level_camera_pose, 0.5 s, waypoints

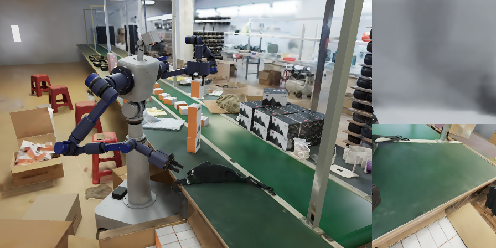R -36 710 1279, 88 36 -31, -22 -27 -94, 82. L 82 395 1891, -1 100 0, -91 -1 40, 62. Camera 1333, 0 34 94, 100 0 0
R491678570588536469478473406082 L521599723499600500409499540062

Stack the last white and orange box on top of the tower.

L515607710499600500407499538045
